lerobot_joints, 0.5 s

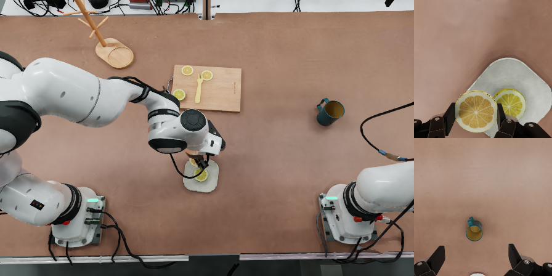R joints -5 -2 0 -90 1 85 -6, 520 -567 476, -6 2 -100, 2 -100 -2, 88. L joints -27 19 -41 -136 22 147 -27, 168 59 66, -4 1 -100, -85 -52 3, 57. Camera -108 18 1029, 36 0 -93, -1 -100 0
{"right_j1.pos": -4.8, "right_j2.pos": -1.8, "right_j3.pos": -0.1, "right_j4.pos": -90.3, "right_j5.pos": 0.6, "right_j6.pos": 84.5, "right_j7.pos": -6.1, "right_grip.pos": 99, "left_j1.pos": -27.0, "left_j2.pos": 19.5, "left_j3.pos": -40.9, "left_j4.pos": -136.0, "left_j5.pos": 22.1, "left_j6.pos": 146.7, "left_j7.pos": -27.1, "left_grip.pos": 64}

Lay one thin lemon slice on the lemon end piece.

{"right_j1.pos": -4.8, "right_j2.pos": -1.8, "right_j3.pos": -0.1, "right_j4.pos": -90.3, "right_j5.pos": 0.6, "right_j6.pos": 84.5, "right_j7.pos": -6.1, "right_grip.pos": 99, "left_j1.pos": -37.7, "left_j2.pos": 23.0, "left_j3.pos": -36.0, "left_j4.pos": -135.5, "left_j5.pos": 29.4, "left_j6.pos": 150.2, "left_j7.pos": -40.4, "left_grip.pos": 50}
